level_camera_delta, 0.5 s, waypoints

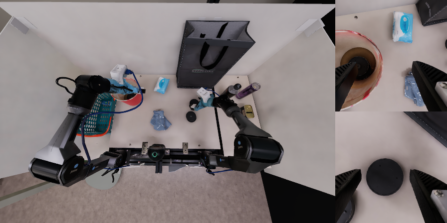R 211 659 269, -34 87 36, 76 2 65, 85. L -188 484 278, 27 86 42, 94 -15 -30, 93. Camera 690, 0 96 28, 100 0 0

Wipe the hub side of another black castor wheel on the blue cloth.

R499516498500499499501 L557501465492498485501
